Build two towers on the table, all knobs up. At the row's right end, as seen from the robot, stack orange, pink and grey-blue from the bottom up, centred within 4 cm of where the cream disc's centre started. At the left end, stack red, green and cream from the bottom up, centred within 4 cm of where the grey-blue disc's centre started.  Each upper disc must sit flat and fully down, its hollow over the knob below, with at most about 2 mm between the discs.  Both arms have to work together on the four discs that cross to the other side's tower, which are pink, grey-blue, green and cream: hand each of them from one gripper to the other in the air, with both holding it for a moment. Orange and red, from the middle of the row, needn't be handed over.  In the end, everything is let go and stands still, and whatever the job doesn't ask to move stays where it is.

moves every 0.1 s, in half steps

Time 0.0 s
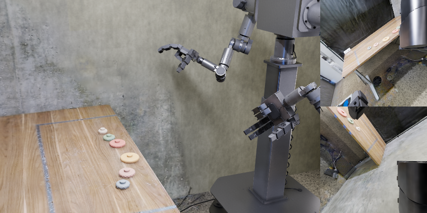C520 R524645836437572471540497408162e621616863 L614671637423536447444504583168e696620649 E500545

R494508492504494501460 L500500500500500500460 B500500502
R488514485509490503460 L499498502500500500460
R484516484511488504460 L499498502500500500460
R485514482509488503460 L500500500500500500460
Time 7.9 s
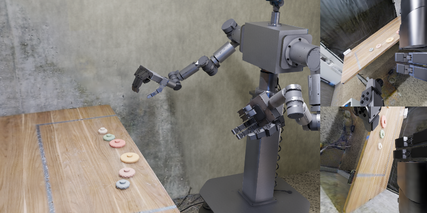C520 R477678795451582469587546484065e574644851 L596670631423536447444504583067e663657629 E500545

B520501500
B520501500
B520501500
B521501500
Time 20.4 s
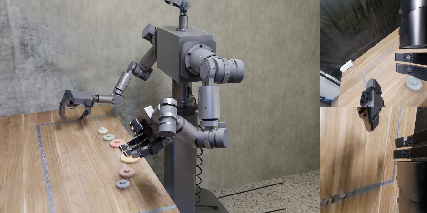C520 R379703754475595483593519467065e461648831 L474670589423536447444504583067e542657587 E500560

R558494490504500487500e521498539
R556484489504498489500e521496539
R551478492503498491500e520496536
R545474492503496492500e517496531
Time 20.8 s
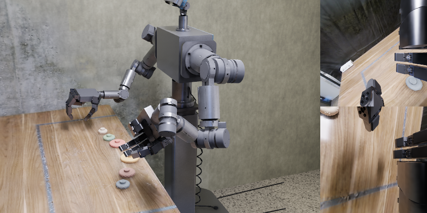C520 R390698752482597486594513469065e465647838 L474670589423536447444504583067e542657587 E500560

R539474492502496494500e515496526
R531476496503496497500e512496521
R524482497e509496516
R513492498e506498508
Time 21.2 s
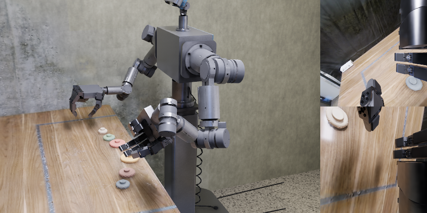C520 R395694751483598487595512471065e467646842 L474670589423536447444504583067e542657587 E500560

R507500498e501500503
hold
hold
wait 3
R535520497504496495500e513506504
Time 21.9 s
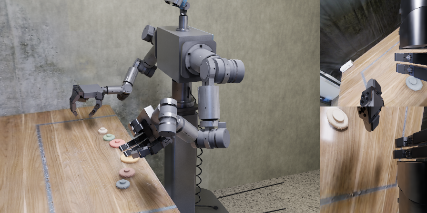C520 R396694751484598488595512471065e469646843 L474670588423536447444504583067e542657587 E500560

R609552490511490485500e547518511
R662568489516486478500e575524517
R637548494510490482500e564518515
R562520498503496492500e530508506
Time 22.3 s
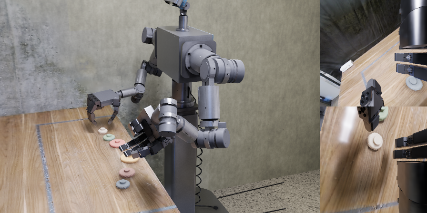C520 R422704749496600496598503480065e479649845 L474670588423536447444504583067e542657587 E500560

R513504498
hold
hold
hold
R496510505501500498512
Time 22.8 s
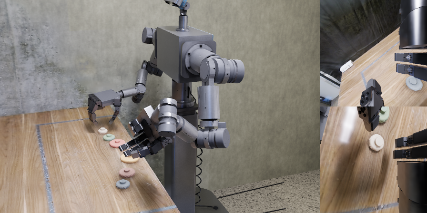C520 R423704749497600495598503480069e480649846 L474670589423536447444504583067e541657587 E500560

R492516510500500500512
R492514510
R495514509
R496514507
